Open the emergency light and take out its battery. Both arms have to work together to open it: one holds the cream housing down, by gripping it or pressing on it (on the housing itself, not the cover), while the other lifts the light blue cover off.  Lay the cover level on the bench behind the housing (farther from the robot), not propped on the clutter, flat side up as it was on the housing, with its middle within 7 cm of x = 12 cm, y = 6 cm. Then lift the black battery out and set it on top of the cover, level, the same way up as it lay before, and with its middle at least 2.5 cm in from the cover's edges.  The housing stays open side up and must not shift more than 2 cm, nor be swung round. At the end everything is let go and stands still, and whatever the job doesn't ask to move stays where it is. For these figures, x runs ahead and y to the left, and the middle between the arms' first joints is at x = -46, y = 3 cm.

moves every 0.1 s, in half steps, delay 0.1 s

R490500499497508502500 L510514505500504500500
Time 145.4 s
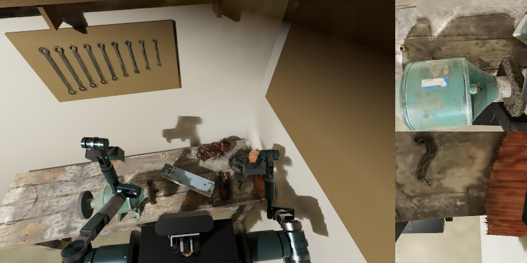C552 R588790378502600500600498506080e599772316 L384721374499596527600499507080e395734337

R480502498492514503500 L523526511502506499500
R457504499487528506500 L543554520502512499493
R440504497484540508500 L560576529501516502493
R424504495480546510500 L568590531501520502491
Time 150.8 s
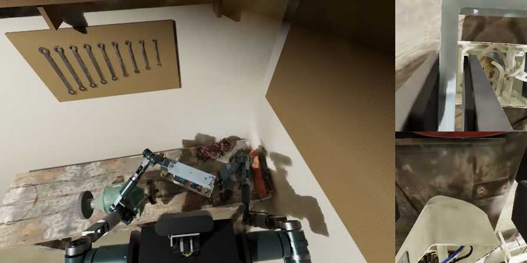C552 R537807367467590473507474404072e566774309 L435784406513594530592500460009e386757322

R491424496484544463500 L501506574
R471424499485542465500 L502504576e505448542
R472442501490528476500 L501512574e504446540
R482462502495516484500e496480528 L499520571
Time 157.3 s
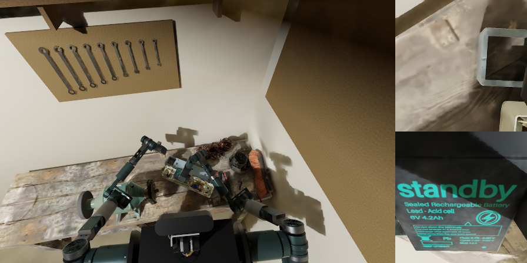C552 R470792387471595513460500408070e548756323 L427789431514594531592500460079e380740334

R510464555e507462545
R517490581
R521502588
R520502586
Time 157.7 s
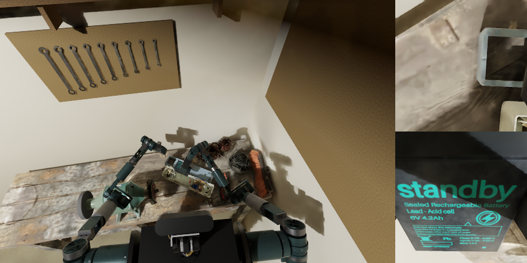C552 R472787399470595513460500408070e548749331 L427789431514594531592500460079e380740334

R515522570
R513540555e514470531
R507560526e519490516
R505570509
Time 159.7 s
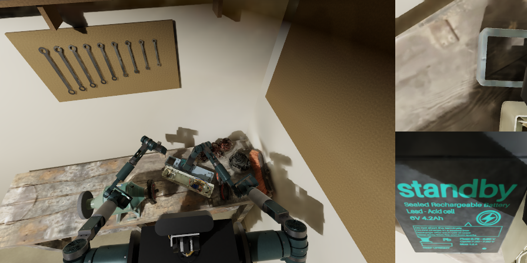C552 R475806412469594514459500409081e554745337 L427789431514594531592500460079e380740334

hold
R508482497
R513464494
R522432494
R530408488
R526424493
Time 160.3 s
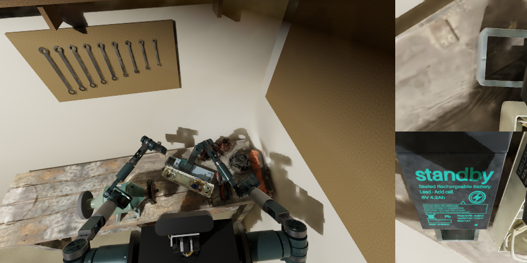C552 R479796410469594513460499408081e556745338 L427789431514594531592500460079e380740334

R518448496
R508474497
R503494501
hold
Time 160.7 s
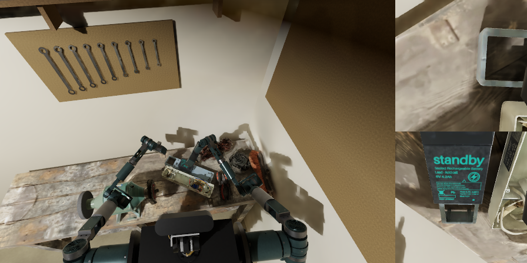C552 R482786409469594514460500408081e559745339 L427789431514594531592500460079e380740334

hold
hold
hold
hold
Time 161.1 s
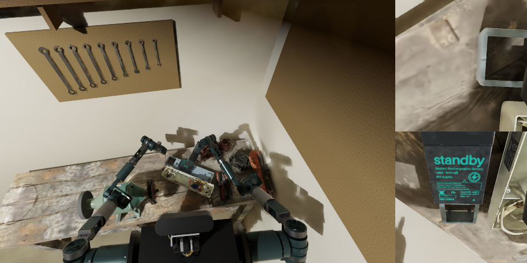C552 R482786409469594514460500408081e559745339 L427789431514594531592500460079e380740334

hold
hold
hold
hold
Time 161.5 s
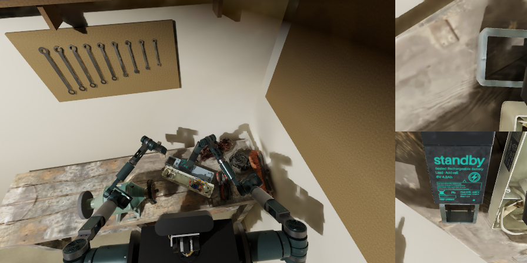C552 R482786409469594514460500408081e559745339 L427789431514594531592500460079e380740334

hold
hold
hold
hold
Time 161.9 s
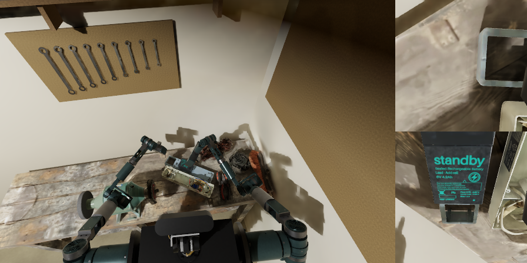C552 R482786409469594514460500408081e559745339 L427789431514594531592500460079e380740334

done
